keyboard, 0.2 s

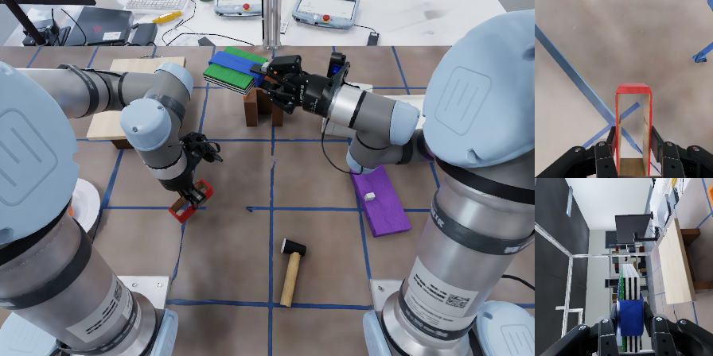R -25 405 476, -90 0 43, 0 100 1, 30. L -206 650 307, 0 100 0, 77 0 -64, 39. Camera 725, -1 87 49, 100 1 0

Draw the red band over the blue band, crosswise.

R> a3 f1 w13 q4 x30 L> x38
